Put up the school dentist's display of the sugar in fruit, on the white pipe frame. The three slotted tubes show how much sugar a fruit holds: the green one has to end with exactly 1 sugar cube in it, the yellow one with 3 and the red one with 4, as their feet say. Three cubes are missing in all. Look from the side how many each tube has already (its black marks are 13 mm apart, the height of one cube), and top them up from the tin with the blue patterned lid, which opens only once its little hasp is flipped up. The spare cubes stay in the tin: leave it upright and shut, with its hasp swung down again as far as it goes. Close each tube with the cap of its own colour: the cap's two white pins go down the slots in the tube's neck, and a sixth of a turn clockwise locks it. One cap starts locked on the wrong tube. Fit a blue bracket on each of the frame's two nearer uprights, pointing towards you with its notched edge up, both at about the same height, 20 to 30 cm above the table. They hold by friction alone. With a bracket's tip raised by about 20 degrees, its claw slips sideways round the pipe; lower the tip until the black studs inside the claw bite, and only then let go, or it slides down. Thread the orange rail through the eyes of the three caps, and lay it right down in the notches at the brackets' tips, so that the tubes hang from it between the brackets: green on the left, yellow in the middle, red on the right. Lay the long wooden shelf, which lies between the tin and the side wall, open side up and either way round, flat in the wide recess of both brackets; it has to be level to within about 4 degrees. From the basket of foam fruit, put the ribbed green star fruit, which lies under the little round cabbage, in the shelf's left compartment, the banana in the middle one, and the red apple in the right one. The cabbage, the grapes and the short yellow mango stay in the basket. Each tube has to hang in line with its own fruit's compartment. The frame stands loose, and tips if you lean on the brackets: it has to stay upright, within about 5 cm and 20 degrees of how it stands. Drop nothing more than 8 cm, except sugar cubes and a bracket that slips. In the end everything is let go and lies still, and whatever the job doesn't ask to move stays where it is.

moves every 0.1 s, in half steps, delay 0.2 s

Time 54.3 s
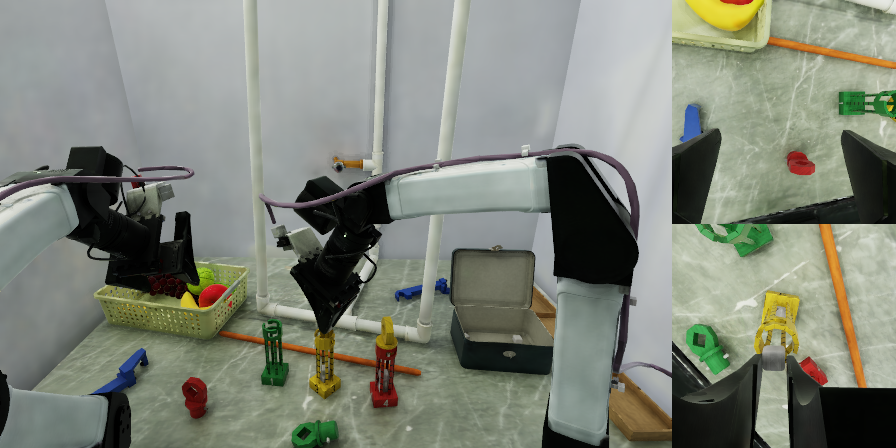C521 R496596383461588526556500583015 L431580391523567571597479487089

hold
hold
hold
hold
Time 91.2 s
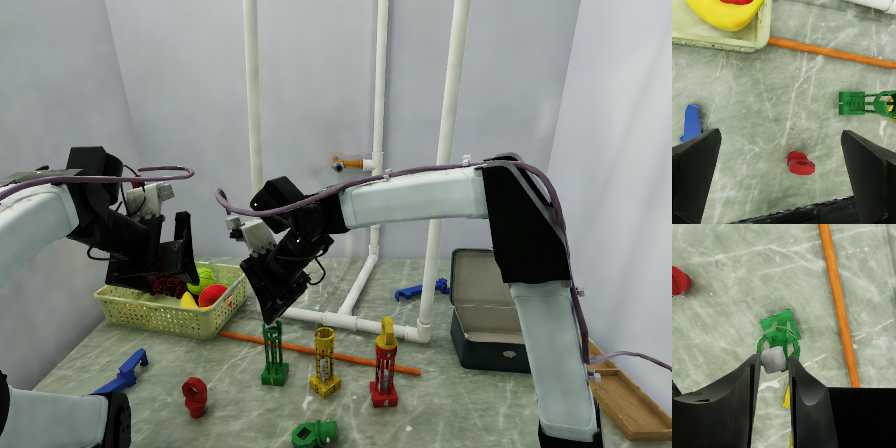C521 R471595389446578531550500587032 L431580391523567571597479487089

hold
hold
hold
hold
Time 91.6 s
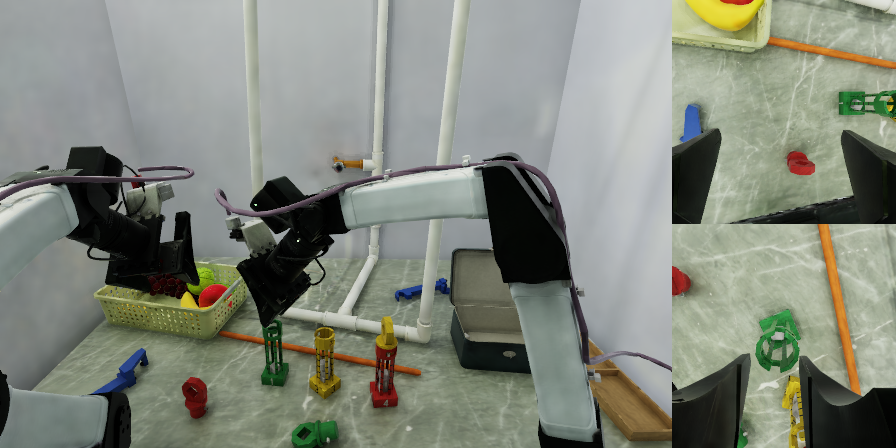C521 R471595389446578531550500587034 L431580391523567571597479487089

hold
R500502498
R502502498
R506496496498500496500
R510486494496500494500
R514466491496498492500
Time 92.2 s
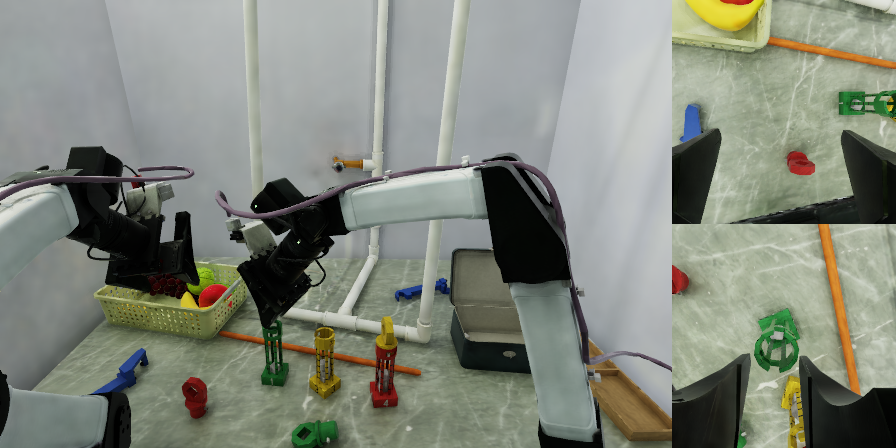C521 R471596389447579531550499587034 L431580391523567571597479487089

R515444489495496488500
R525456475497488480500
R538482460495482472500
R553534435490478460500
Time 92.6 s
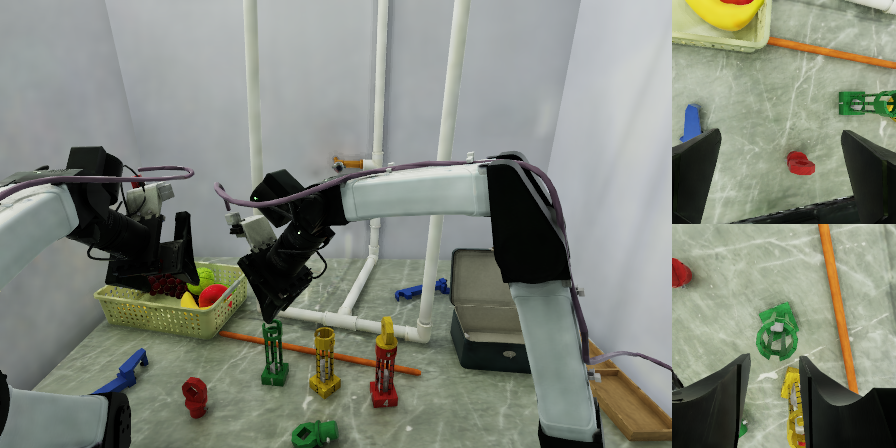C521 R472588389447579531548498587034 L431580391523567571597479487089

R558556423490476456500
R546554424490476462500
R546560418490476458500
R546554418490478456500
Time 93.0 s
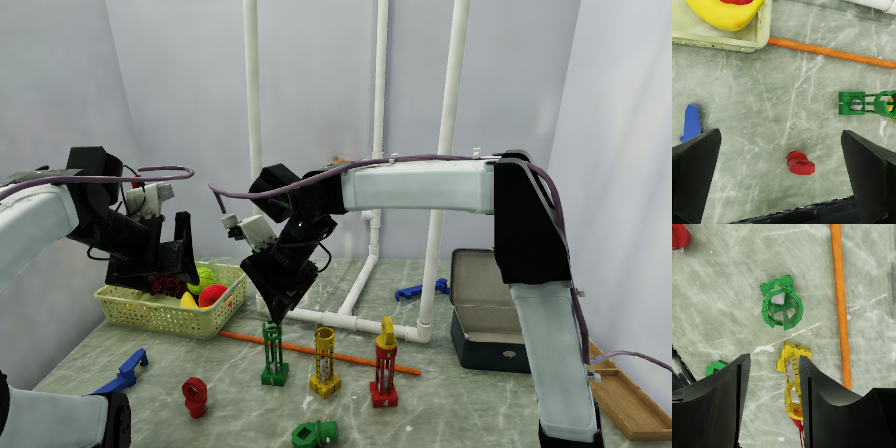C521 R478593381458588523539495592034 L431580391523567571597479487089

R537542436490482464500
R537550434490482458500
R539560438490480450500
R537564434487478443500
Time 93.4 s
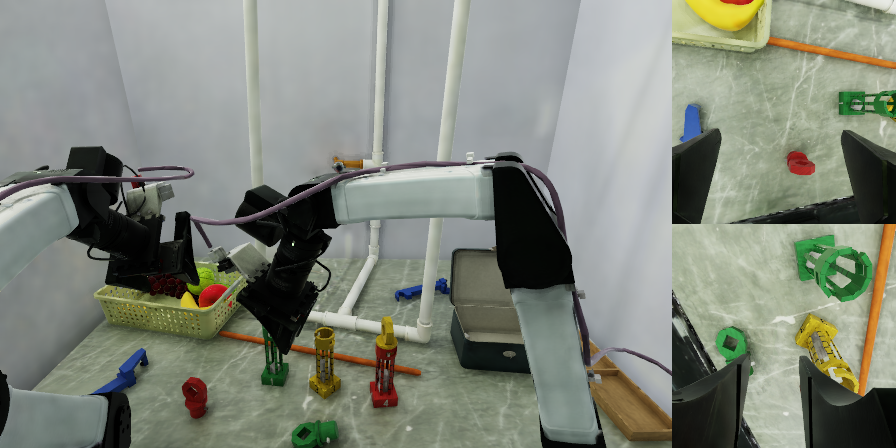C521 R481598371467593515528495596034 L431580391523567571597479487089

R533556432487476441500
R531544440489476442500
R535538448489478442500
R540538458491478440500
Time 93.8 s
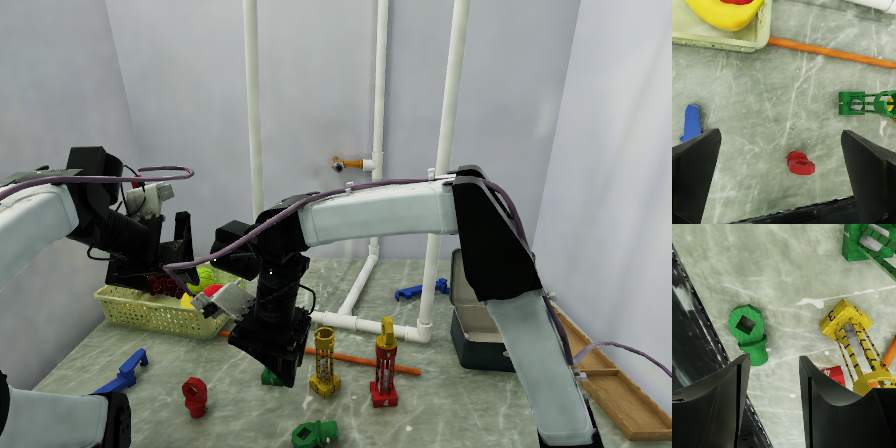C521 R482607363487599506516496599034 L431580391523567571597479487089

R542538466491480442500
R543530474494484450500
R543522482494486456500
R537514488496488462500
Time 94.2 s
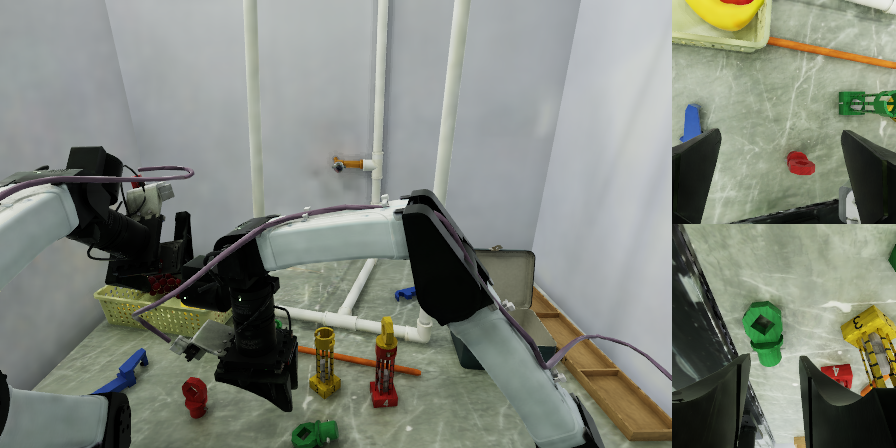C521 R483614358506600501507499600034 L431580391523567571597479487089

R532512490496490466500
R529514489498490468500
R531512488499490470500
R527510489499492474500
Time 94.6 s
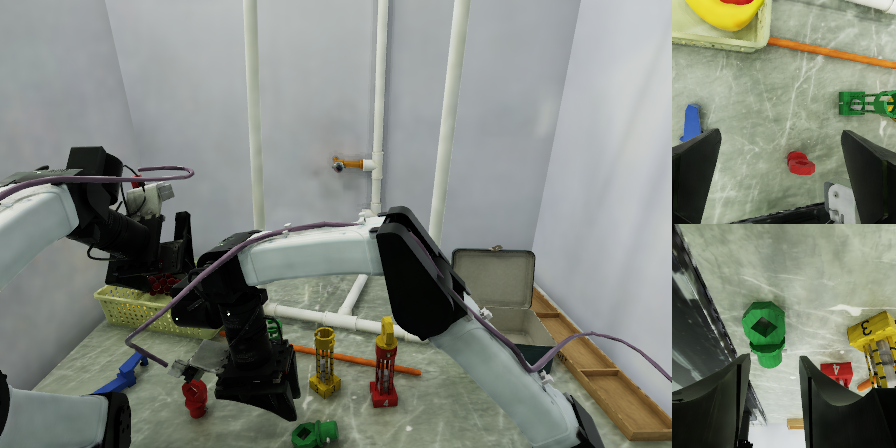C521 R484617358515599499503501600034 L431580391523567571597479487089

R521508489499492478500
R518506491501494480500
R520504491501494482500
R524500491501496482500
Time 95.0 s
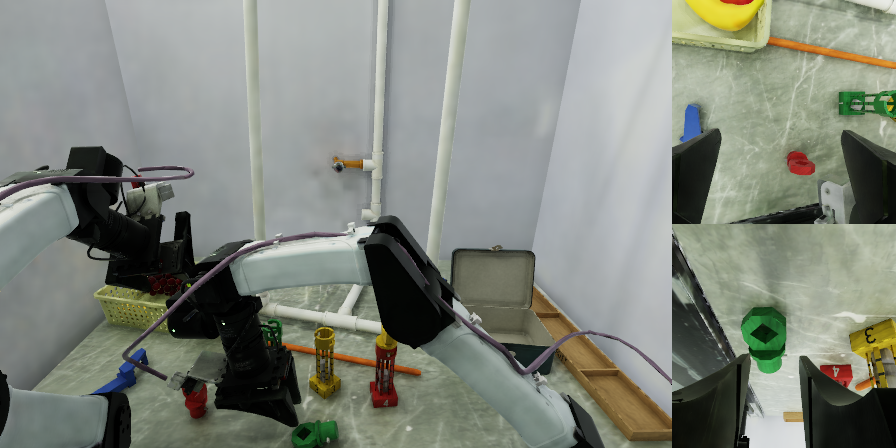C521 R484619358519598498501501600034 L431580391523567571597479487089

R526498491501496482500
R526498491501496482500
R526498491501496482500
R524498491499496484500
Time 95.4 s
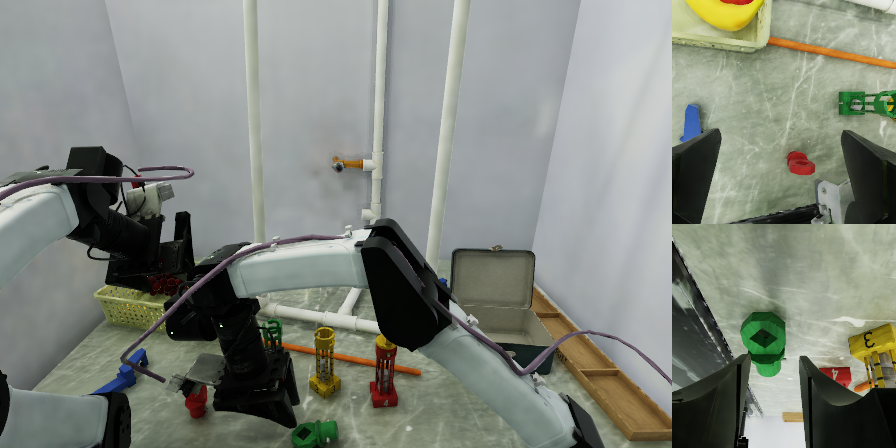C521 R483620358520598499501501600034 L431580391523567571597479487089

R520496493499498488500
R514494495500500492500
R508494500
hold
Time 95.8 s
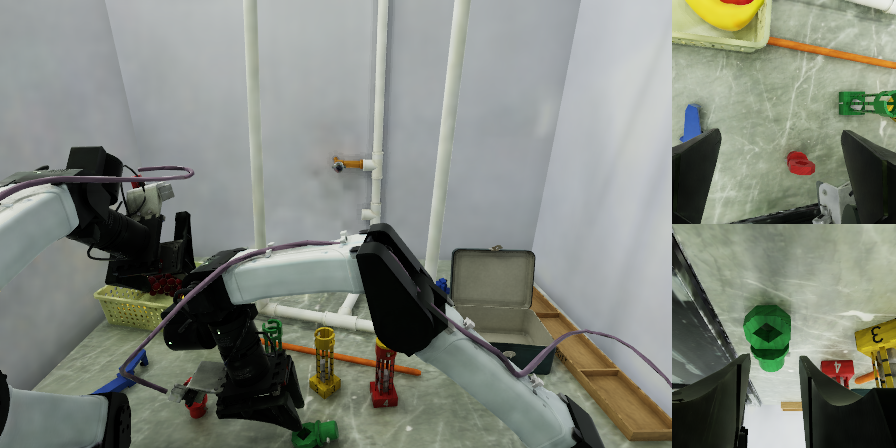C521 R486620357526597499499501600034 L431580391523567571597479487089

hold
hold
hold
hold
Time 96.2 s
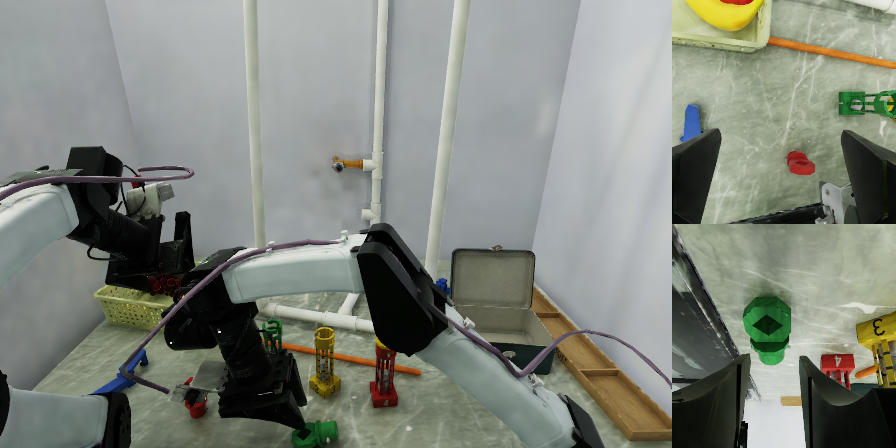C521 R487619357527596499499501600034 L431580391523567571597479487089

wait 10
R498504500500500500522
R500508498500500500522
R500522496500498500516
R500532492
R504530492
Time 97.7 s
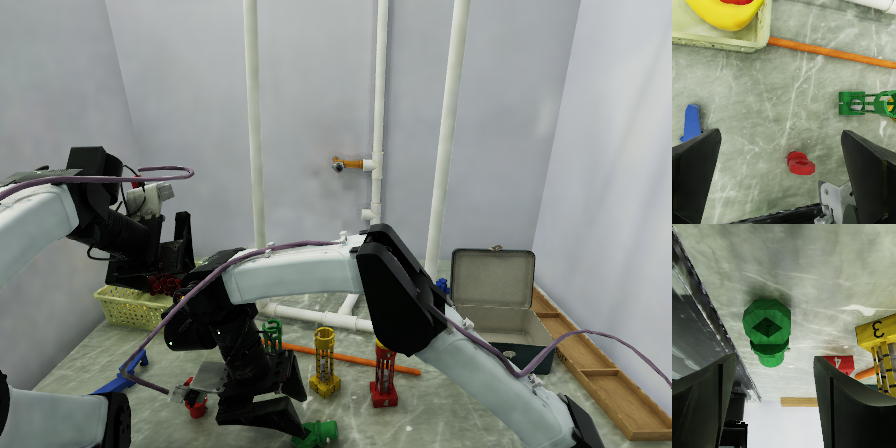C521 R486620357526596500499501600056 L431580391523567571597479487089

R504528492
R502524494
R504522494
R502518496
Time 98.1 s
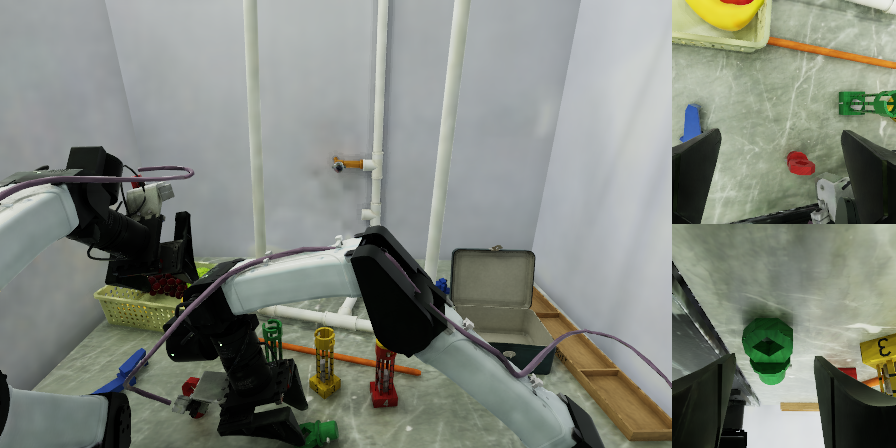C521 R487625356528596499499501600056 L431580391523567571597479487089

R502514496
R504512496
R504512496
R504508496
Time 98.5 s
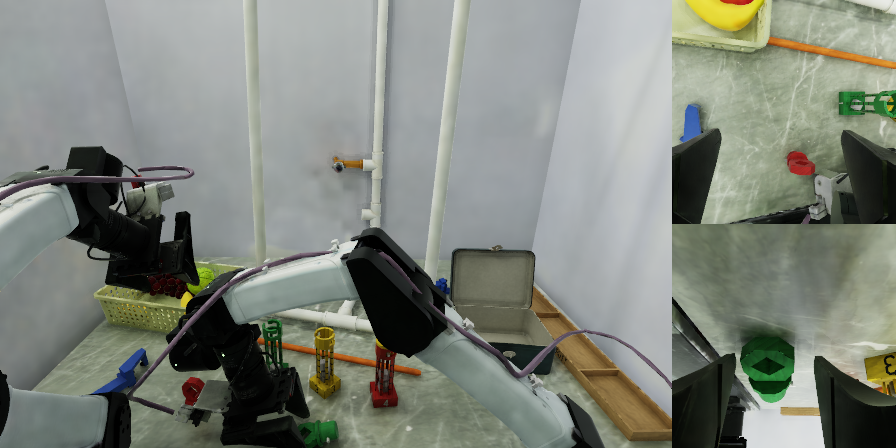C521 R487629356528596499499501600056 L431580391523567571597479487089

hold
R500496496
R500496496
R500496498
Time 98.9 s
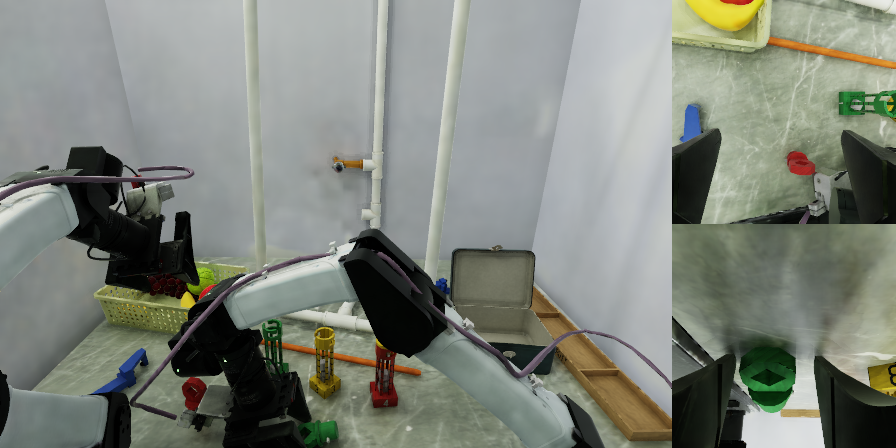C521 R488630356528596499499501600056 L431580391523567571597479487089

R500496498
R498496498
R498496498
R498496498
R498496498
